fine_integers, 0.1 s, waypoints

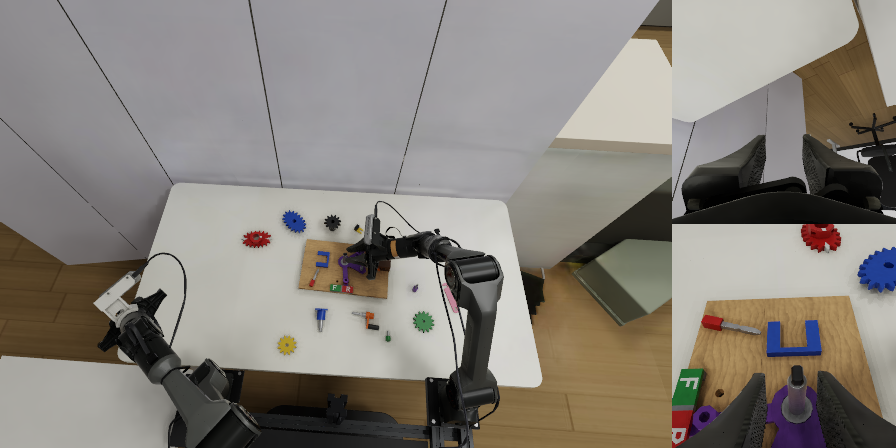R 369 -35 86, 6 87 -49, 100 -8 -3, 28. L 146 488 207, 42 54 -73, -79 62 1, 32. Camera -95 6 1091, 49 0 -87, 3 -100 1
36878,-3496,8588,-16587,-15015,-9420,2778,14650,48788,20691,-10643,21921,4288,3192

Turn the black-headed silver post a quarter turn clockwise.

37353,-2845,7507,-16655,-15142,-9508,2828,14643,48791,20695,-10642,22016,4151,3190
